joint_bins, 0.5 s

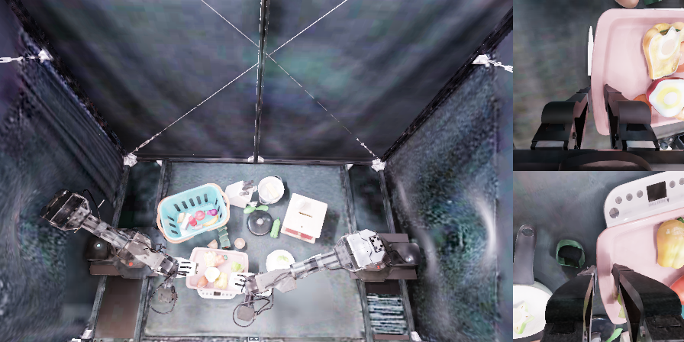R joints 16 26 -12 -8 62 -57, -115 39 99, 5 25 -97, 21 94 25, 13. L joints -26 -29 54 7 50 65, -75 249 98, -2 -25 -97, -8 -96 25, 13. Camera -217 32 1245, 44 -2 -90, 1 -100 3

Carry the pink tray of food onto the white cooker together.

128 132 139 127 113 130 0 128 138 139 131 107 124 0
